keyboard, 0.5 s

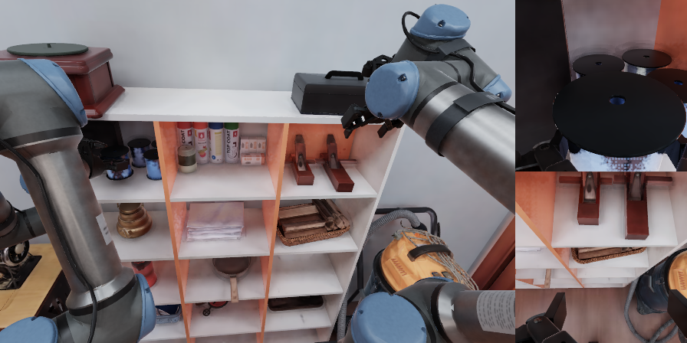R 290 272 654, -4 87 50, 99 -2 12, 88. L -471 493 846, 18 31 93, 98 1 -19, 79. Camera 593, 3 52 85, 100 -6 0

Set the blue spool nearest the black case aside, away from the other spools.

L> a110 f24 s28 i1 q24 x41
